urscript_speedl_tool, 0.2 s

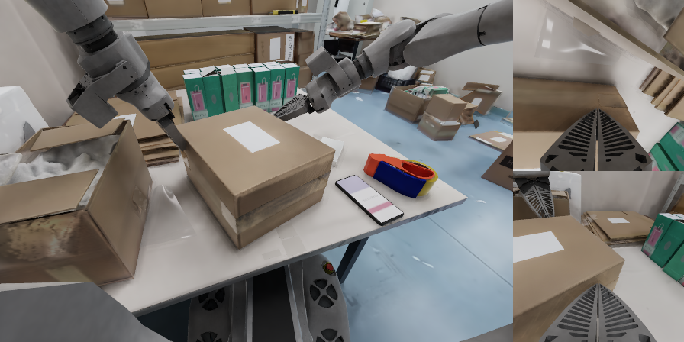R 49 270 578, -82 57 9, 2 -12 99, 0. L -184 261 425, 19 93 31, -67 -11 73, 0. Base. Camera 1162, -1 63 78, 100 2 0

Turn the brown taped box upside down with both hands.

speedl(in_tool([-0.010, -0.018, -0.002, -0.02, -0.01, 0.04]), a=5) # right
rq_move(255) # right
speedl(in_tool([-0.030, -0.007, 0.021, 0.04, -0.02, 0.05]), a=5) # left
rq_move(255) # left
set_base([0.000, 0.000, 0.00])
